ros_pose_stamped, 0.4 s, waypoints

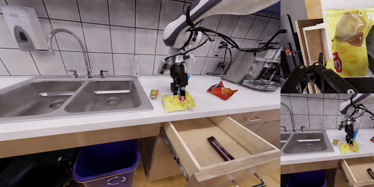R 581 113 232, -64 15 -75, 73 -17 -66, 73. Camera 250 407 441, 86 -23 -46, -24 -97 5
pose: {position: {x: 0.5812, y: 0.1131, z: 0.2317}, orientation: {x: -0.734, y: -0.582, z: 0.216, w: 0.276}}
gripper: {position: 0.0726}

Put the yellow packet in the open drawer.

pose: {position: {x: 0.5747, y: 0.1168, z: 0.2248}, orientation: {x: -0.734, y: -0.580, z: 0.218, w: 0.277}}
gripper: {position: 0.0731}
